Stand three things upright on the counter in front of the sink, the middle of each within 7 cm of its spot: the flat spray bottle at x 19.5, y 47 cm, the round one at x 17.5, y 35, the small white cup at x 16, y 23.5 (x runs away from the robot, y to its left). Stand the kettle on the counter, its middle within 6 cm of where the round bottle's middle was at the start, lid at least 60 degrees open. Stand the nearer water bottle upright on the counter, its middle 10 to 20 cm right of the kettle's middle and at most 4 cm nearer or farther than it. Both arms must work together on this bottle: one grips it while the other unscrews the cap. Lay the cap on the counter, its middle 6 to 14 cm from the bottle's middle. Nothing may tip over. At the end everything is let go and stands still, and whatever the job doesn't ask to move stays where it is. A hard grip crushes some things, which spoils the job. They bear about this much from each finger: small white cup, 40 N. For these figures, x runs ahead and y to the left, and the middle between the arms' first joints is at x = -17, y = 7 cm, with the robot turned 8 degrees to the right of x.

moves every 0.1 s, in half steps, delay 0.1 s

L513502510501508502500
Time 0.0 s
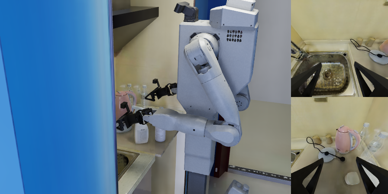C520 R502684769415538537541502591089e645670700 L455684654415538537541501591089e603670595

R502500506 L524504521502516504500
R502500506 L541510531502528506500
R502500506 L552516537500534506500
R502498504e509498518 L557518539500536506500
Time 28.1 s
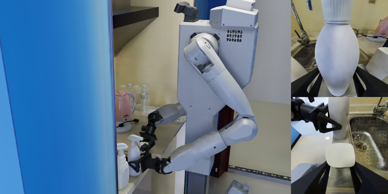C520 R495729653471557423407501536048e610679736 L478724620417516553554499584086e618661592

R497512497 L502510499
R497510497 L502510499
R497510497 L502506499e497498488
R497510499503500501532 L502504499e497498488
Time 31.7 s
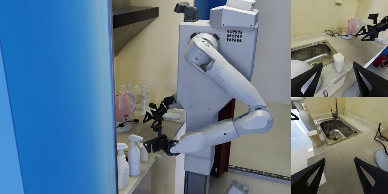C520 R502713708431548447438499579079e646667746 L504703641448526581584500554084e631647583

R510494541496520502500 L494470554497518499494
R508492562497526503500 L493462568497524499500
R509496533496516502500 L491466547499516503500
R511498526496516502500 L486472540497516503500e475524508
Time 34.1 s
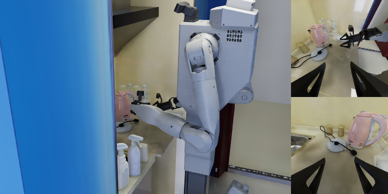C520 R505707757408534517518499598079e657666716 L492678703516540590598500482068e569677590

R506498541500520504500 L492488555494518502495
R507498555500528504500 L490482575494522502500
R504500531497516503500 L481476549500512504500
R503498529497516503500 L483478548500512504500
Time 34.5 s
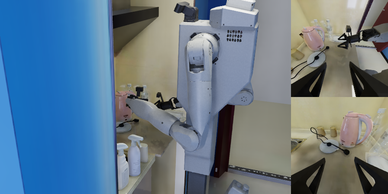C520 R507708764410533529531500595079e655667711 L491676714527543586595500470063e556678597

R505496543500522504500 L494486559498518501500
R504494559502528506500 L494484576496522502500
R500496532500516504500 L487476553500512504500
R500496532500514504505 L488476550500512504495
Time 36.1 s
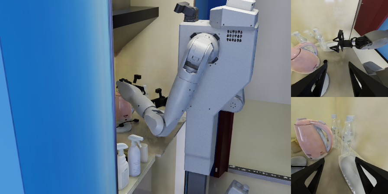C520 R510705799438523574576499564083e637674703 L491671746553549569580500439058e522673623

R502496527501512502500e490506519
R502496527501512502500e491506521
R502498525501508502500 Le487494490
R500494522502508504500 Le485494491
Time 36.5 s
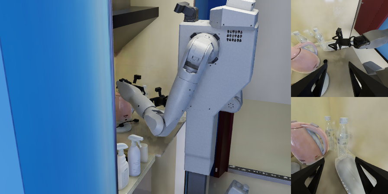C520 R510704803443522579581500559083e634675705 L492671747553549569579500439058e522673622

R502496521501508502500
R502500516501508502500e496504517
R502498516501508502500e498502522
R500498517
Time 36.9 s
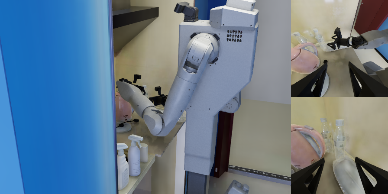C520 R511704806447521582584500554083e632676706 L492671747553549569579500439058e521672622

R501498513
R500500506
hold
hold
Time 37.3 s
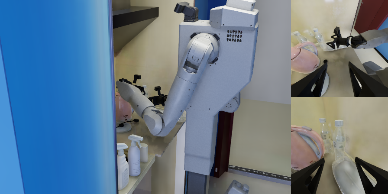C520 R511704807447521582584500554083e632676708 L491671747553549569579500439058e521672622

hold
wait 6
R490510513
R481520527
R469528545
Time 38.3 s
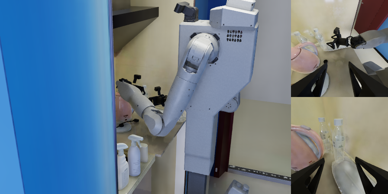C520 R510707809448522582584500554083e630677710 L491671747553549569580500439058e521672622

R462528554
R464524549
R464526549
R464532549
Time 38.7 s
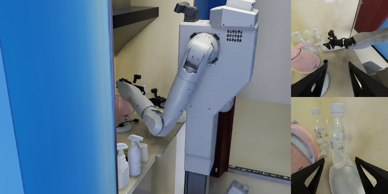C520 R503713819447521582584500554083e621679717 L491671747553549569580500439058e521672622

R469528545
R472518542
R472518537
R475518534
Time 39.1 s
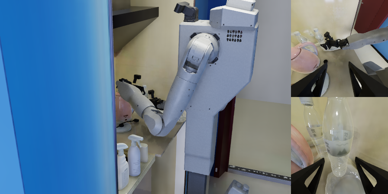C520 R497719828447521582584500554083e613680723 L491671747553549569580500439058e521672622

R478516531
R487508516500502500460
R494502507500502500460
R497500499500500500460
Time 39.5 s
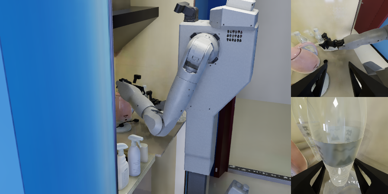C520 R495721831448522582584500553059e610680726 L491671747553549569580500439058e521672622

R500498500500500500460
R502500499500500500460
R499500498500500500460
R499482498
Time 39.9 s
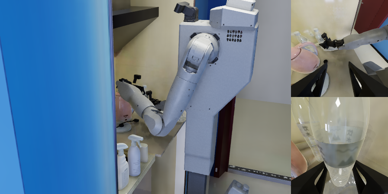C520 R495721831448522582585500553059e610680726 L491671747553549569580500439058e521672622

R500464500
R498442501
R497424503506500504490
R490432508507500506490
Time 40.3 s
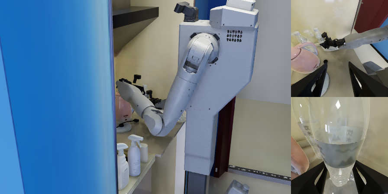C520 R496716829449525582585500553058e612680725 L491671747553549569580500439058e521672622

R491452510507500506490
R493474509506500504490
R494476507506500504490
R492474507506500504490
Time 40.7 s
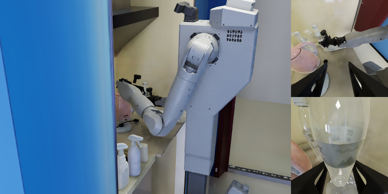C520 R496715830449525582585500553058e612680725 L491671747553549569580500439058e521672622

R492472507506500504490
R494476507506500504490
R496482506
R497490503
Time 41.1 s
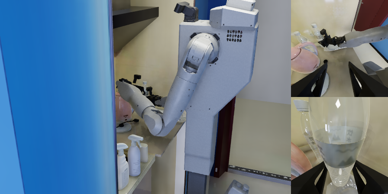C520 R496712830448522583585500553058e612680725 L491671747553549569580500439058e521672622

R498496501
hold
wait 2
R499492487500490500490
R498484473500482500490
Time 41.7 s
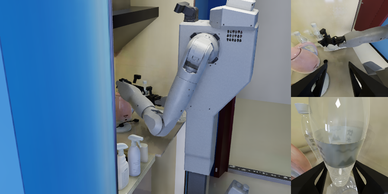C520 R495711830447522582584500554058e614679726 L491671747553549569580500439058e521672622

R502480456500472500490
R508486445497468499490
R511488437498464496490
R511488437498462496490
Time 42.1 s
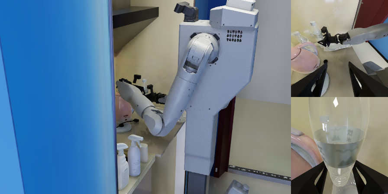C520 R495706820430521568570500571058e624678728 L491671747553549569580500439058e521672622

R509488436499460498490
R509490438499462498490
R509498438497464499490
R507502437498462501490
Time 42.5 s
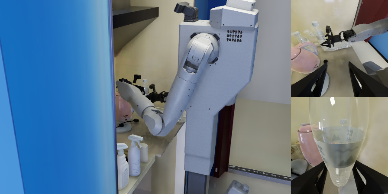C520 R495703806413521544544500590058e638673734 L491671747553549569580500439058e521672622

R507510437498462501490
R509516438497462499490
R510524440497464499490
R507530439497464499490
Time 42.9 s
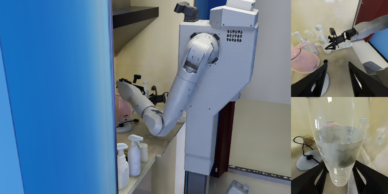C520 R495704794405521521521499598058e644669741 L491671747553549569580500439058e521672622

R508534441497464499490
R507532443497462499490
R506526446496464500490
R505522448496466500490e496492532
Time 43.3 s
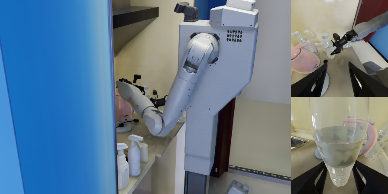C520 R496711781403522494493499600058e646666748 L491671747553549569580500439058e521672622

R500514448496466502490
R499512449496464502490
R500514448497464499490
R499510455497466499490
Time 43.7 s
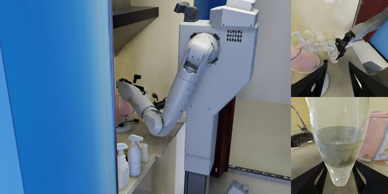C520 R497714768408523467466500594058e644665754 L491671747553549569580500439058e521672622

R497504477496480502490
R498502479496482502490
R499502477496482502490
R500504468496478500490
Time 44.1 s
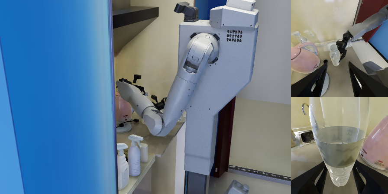C520 R497715761416522450448499586058e640664760 L491671747553549569580500439058e521672622

R498502484496490500490
R496500491496494500490
R500500489496492500490
R500502485494490500490
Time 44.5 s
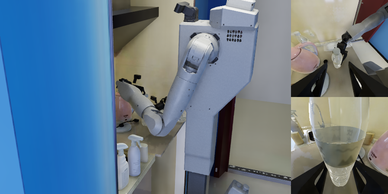C520 R497716757421523443441499581058e638664762 L491671747553549569580500439058e521672622

R498500486494492500490
R497500488495494498490
R499500487495492498490
R500500489496492500490
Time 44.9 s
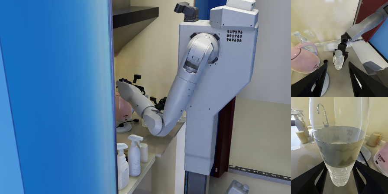C520 R497716754425523438436499577058e636664763 L491671747553549569580500439058e521672622

R498500496
R498498501494502500490
R500500500493502499490
R500500500493502499490
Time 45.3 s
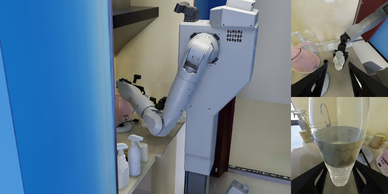C520 R497716754426523436434498575058e635664764 L491671747553549569580500439058e521672622

R500498500493504499490
R498498501493504499490
hold
hold
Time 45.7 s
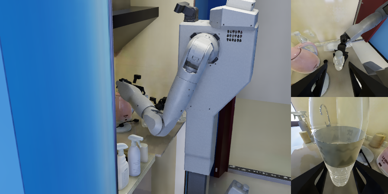C520 R497716754426522436435500576058e635664764 L491671747553549569580500439058e521672622

hold
hold
hold
L509512511
L517522521
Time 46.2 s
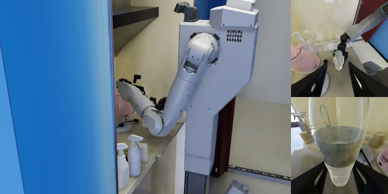C520 R497716754426522437435501576058e635664764 L491671747552549569580500440058e521672622

L531534535
L540542546
L533528534
L528522527
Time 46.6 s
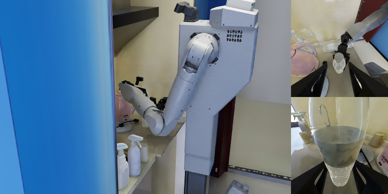C520 R497716754426522437435501576058e635664764 L497678754553550569580499439058e523673625

L524522531
L522520532
L522516528
L518506517501502502460
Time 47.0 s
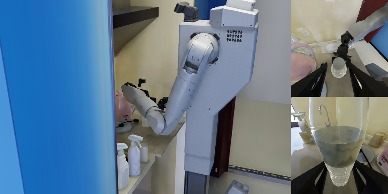C520 R497716754426522437435501576058e635664764 L500682758553550569580499440058e526674628

L507502508501500502460
L503500503500500500460
L503500501500500500469
L503500501502502499469
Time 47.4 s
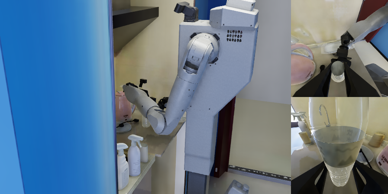C520 R497716754425522437436501577058e636664763 L501682759552550569580500440031e527674629

L503500501502502499470
R500498500500506500490 L503500503500494500490
R498500501500514500490 L503498503501486502490
R498500501500526500490 L501502502500474500490
R496502502500534500490 L498504501499466498490
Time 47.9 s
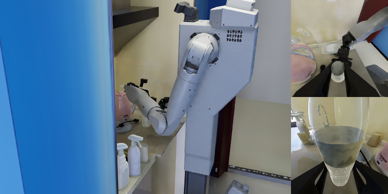C520 R496716755421522443442500581058e639665760 L501682760546550573585501447031e531675628

R499504498500538500490 L500504500499464498490
R500504500500538500490 L504504498499464498490
R500502500500538500490 L502502499498464496490
R500502500500536500490 L502502499500464496490
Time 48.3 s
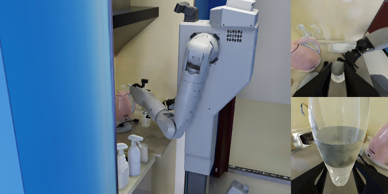C520 R496716755409522466465501594058e645666750 L500682760526550583595501470031e543678626

R500500500500536500490 L502502499501464497490
R501500502500538500490 L502502499499464498490
R500500500500538500490 L504500498498466496490
R499498498501522502490e506508450 L504500498500482496490e531502496
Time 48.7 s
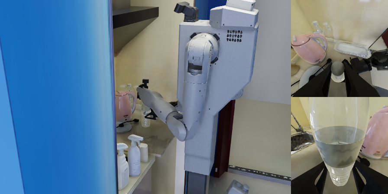C520 R496717756403523491491501600058e648668738 L499682760504550587600501494031e556680626

R499496498501520502490 L504502498501482497490
R497492499503512503490e501504470 L498502494500488500490e506502489
R498492501503522501490 L500504496497486499490
R497494499503516501490e499504466 L501504497499494498490e496500491
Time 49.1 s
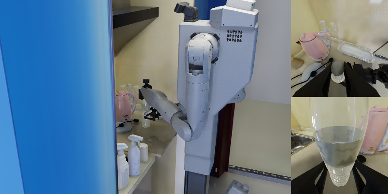C520 R496717757403523503503501600058e649669730 L499682760495549587600501505031e561680626

R498494494501506502490e499502481 Le481500484
R497492499501514502490 L501504497497494499490
R497492503503526503490 L498504496
R497494503501536502490
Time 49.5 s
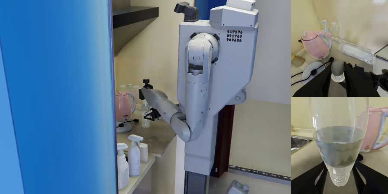C520 R496717757404523515516501599058e648670723 L499681761492549587600500508031e560680625

R497494499501528502490 L501506497
R496492495503518501490 L503506497
R496490495503508503490 L503494497
R497490497 L501480497
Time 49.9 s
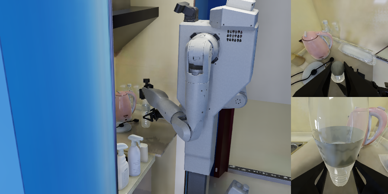C520 R496717757407523529530502595058e646671713 L499681760492550586600500509031e561680625

R497492499 L502476499
R496492502 L500478500
R496490500 L498480501
R495492498 L498480501
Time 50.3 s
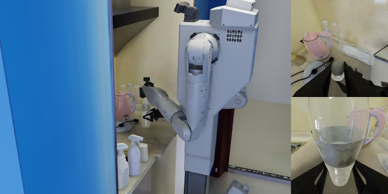C520 R496717758407522530531502595058e646671713 L499678760492550586600499509031e560680625

R495492498 L496480502
R497496497 L497482503
L497482503
L499488503
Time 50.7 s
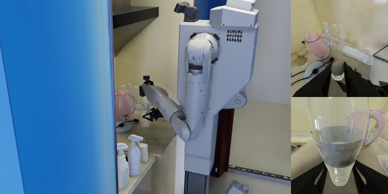C520 R496716758407522530530501595058e646671713 L499675759492551586600499509031e560680626

L499492503
L501496502
L501496502
L499496503
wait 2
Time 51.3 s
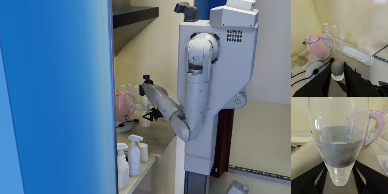C520 R496716758407521530530501595058e646671713 L498674760492550586600500509031e559680626

hold
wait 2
R523496497500494500490 L497500497500508500490
R545494495500488500490 L493500494502514499490
R569492494499484498490 L488522492501514502490
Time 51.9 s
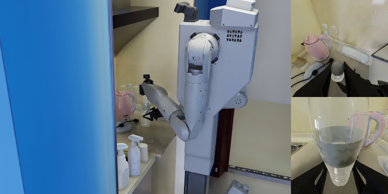C520 R497713756405519525526501597058e650669715 L500673760498549587600499503031e557680625

R584500498500484496490 L489550489499512503490
R586504493500482496490 L493562488498512501490
R573502490499482498490 L497576488497510499490
R562502494499486498490 L498578490498510501490
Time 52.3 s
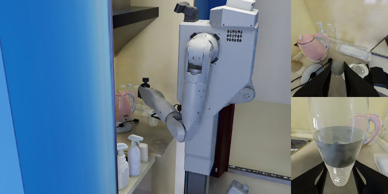C520 R513713755403521514514500599058e662662720 L499683759504549587600500495031e553680622

R558500498499488498490 L501580491498510501490
R540504499497492499490 L499550492498506501490
R527520498 L502550495500504500490
R520530501497498499490 L503558497500506500490
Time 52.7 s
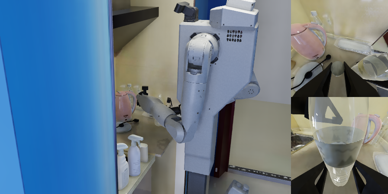C520 R520713755403521508508499600058e669657724 L498694758508550587600501490031e551680620

R522538500499496498490 L507578495499508498490
R515528500 L504556494
R507522501 L501550493
R503522501 L502558495501504502490
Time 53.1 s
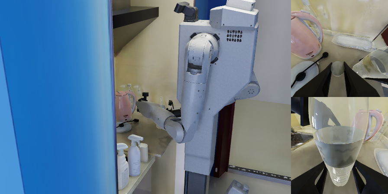C520 R522718754402521506506500600058e668657724 L500705758512550586599500487031e551680619

R503530501 L505576496500506500490
R503522501 L502556495
R503510501497502499533 L500550496
R504508500497502499533 L499554498503502501490
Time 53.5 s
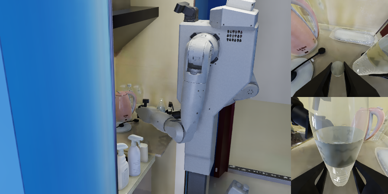C520 R522721755402520506506500600061e667658725 L501717757514550585599500484031e551680619

R504508500497500497529 L501570497
R512524502497500493509 L503552497497502499490
R515526500497502493500 L503538501
R513522499498502494500 L498530505
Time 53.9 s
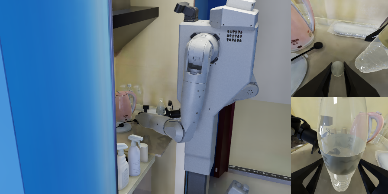C520 R521719755402518506506500600089e667659724 L501730757516551585598499482031e551680621

R506512500 L497532503
R503506501 L500534500
R503504501 L502526499
L499512503
